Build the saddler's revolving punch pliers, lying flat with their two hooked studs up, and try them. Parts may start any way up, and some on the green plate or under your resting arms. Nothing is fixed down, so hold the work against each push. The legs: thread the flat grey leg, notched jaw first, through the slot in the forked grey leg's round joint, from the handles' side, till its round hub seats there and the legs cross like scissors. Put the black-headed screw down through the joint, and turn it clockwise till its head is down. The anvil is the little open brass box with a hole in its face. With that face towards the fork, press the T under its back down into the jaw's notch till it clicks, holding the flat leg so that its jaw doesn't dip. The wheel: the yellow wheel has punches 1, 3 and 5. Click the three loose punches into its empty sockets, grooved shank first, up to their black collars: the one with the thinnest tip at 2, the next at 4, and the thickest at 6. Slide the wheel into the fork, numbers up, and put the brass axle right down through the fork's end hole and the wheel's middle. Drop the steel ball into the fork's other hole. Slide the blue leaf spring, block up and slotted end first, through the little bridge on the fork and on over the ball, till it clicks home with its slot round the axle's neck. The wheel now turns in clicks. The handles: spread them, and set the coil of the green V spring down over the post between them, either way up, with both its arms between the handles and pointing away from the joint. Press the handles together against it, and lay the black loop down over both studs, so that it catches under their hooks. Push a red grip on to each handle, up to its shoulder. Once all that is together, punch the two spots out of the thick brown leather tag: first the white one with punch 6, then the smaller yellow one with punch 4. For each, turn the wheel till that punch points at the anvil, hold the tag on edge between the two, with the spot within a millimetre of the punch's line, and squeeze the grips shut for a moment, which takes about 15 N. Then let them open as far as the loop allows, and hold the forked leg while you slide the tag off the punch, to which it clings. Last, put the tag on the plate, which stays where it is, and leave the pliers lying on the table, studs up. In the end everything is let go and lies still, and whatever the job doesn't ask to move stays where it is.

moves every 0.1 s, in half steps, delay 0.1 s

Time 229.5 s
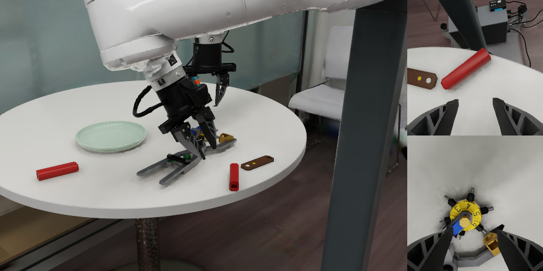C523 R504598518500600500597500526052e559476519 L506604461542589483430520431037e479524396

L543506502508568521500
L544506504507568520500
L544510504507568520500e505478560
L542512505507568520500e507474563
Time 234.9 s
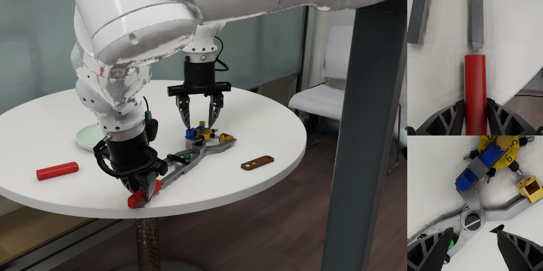C523 R499603491500600500597500526052e549479509 L472618436512597522587500450020e485515357

L504500499
L504500499
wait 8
R499518498 L501502502
R499534498
R502538499502498499500 L502500503
R501522502 L501500504
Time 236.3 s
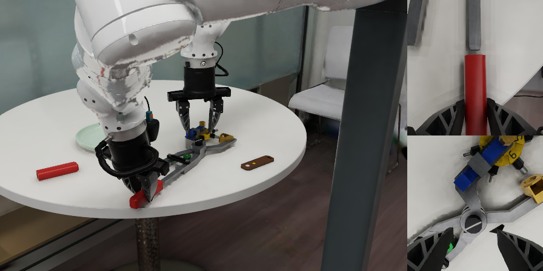C523 R499608490500600500597500526052e548482509 L473618436513597522587500451020e485515357

R498518501 L501500504
R497518502
R501518502
R501516502
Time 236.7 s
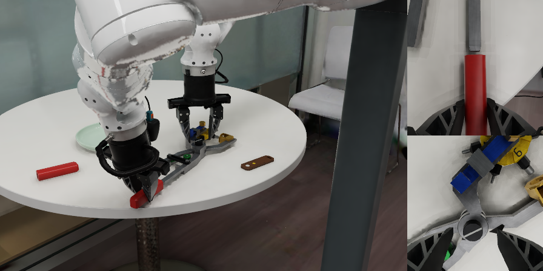C523 R500611490500600500596500526052e546485508 L473618436513597522587500451020e485515358

R498514501
R498514501
R498514501
R498512501
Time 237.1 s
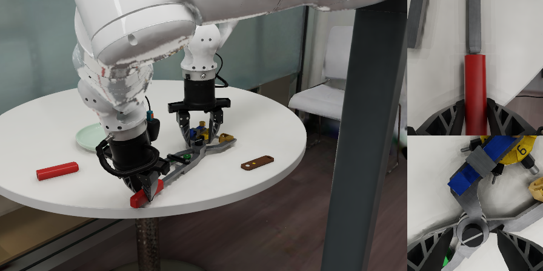C523 R500614490500600500596500526052e546486508 L473618436513597522587500450020e485515358

R498506501
hold
R498502501500500500460
R498502501500500500460
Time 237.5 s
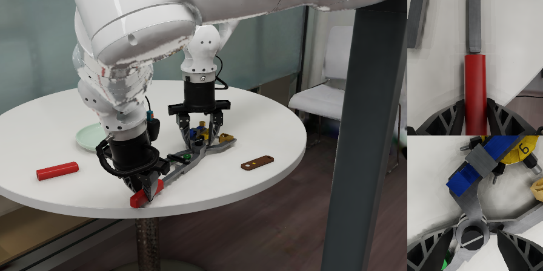C523 R499614490500600500596500526039e545487508 L473618436513597522587500450020e485515358

R500502500500500500462
R501502502500500500465
R501502502500500500465
R500502500500500500465
